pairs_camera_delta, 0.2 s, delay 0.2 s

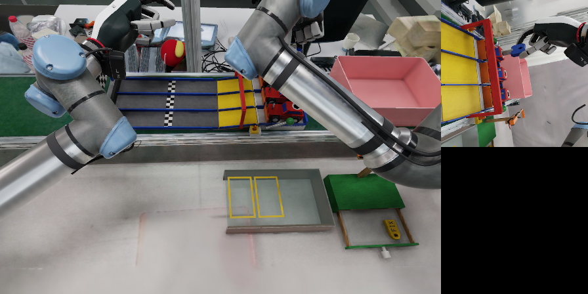R 233 -285 750, -2 72 70, 66 -51 55, 65, tips -19 101 199, -15 179 200, -17 126 121, -38 126 106, -58 118 91. L -131 -346 625, 99 -15 -2, -12 -85 52, 52, tips 6 102 197, 3 168 198, 8 123 121, 30 123 107, 51 116 93. Camera 823, 5 -52 -85

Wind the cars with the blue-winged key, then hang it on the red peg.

R: position x=+1 y=+4 z=-3 rotation rx=+1.1 ry=+16.4 rz=+33.6 grip=-46 index index_x=+0 index_y=+0 index_z=+0 middle middle_x=+0 middle_y=+0 middle_z=+0 ring ring_x=+0 ring_y=+0 ring_z=+0 | L: rotation rx=+0.0 ry=+0.0 rz=+0.1 grip=+6 thumb thumb_x=+0 thumb_y=+1 thumb_z=+0 index index_x=+0 index_y=+0 index_z=+0 ring ring_x=+0 ring_y=+0 ring_z=+0
